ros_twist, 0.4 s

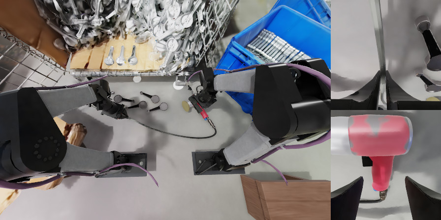R 280 -206 43, 5 0 -100, 53 -85 3, 67. L 237 245 70, -1 0 -100, 92 -39 -1, 8. Camera 74 11 641, 32 1 -95, -3 -100 -2

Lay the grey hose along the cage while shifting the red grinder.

right_twist: {linear: {x: -0.004, y: -0.001, z: -0.009}, angular: {x: -0.01, y: 0.01, z: -0.01}}
right_gripper: {position: 0.068}
left_twist: {linear: {x: 0.000, y: 0.000, z: 0.000}, angular: {x: 0.00, y: 0.00, z: 0.00}}
left_gripper: {position: 0.000}
